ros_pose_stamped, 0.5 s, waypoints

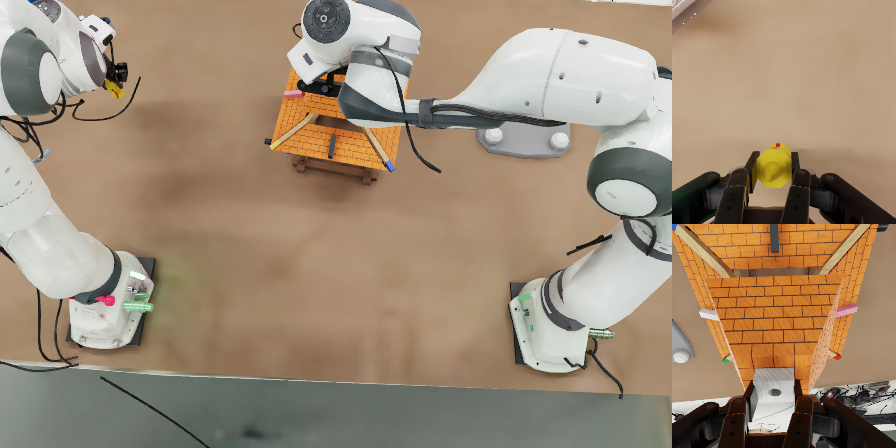R 433 -1 350, 50 -8 -86, 14 99 -1, 38. L 510 609 100, 24 5 -97, 21 -98 0, 34. Camera -262 -6 1205, 35 0 -94, 5 -100 2
right_pose: {position: {x: 0.4325, y: -0.0009, z: 0.3503}, orientation: {x: 0.069, y: 0.963, z: -0.022, w: 0.261}}
right_gripper: {position: 0.0384}
left_pose: {position: {x: 0.5099, y: 0.6094, z: 0.1005}, orientation: {x: -0.987, y: -0.104, z: -0.122, w: 0.014}}
left_gripper: {position: 0.0342}

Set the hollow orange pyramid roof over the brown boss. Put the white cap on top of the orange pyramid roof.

right_pose: {position: {x: 0.4326, y: 0.0000, z: 0.3358}, orientation: {x: 0.069, y: 0.963, z: -0.021, w: 0.261}}
right_gripper: {position: 0.0004}
left_pose: {position: {x: 0.5100, y: 0.6095, z: 0.1006}, orientation: {x: -0.987, y: -0.104, z: -0.122, w: 0.014}}
left_gripper: {position: 0.0000}
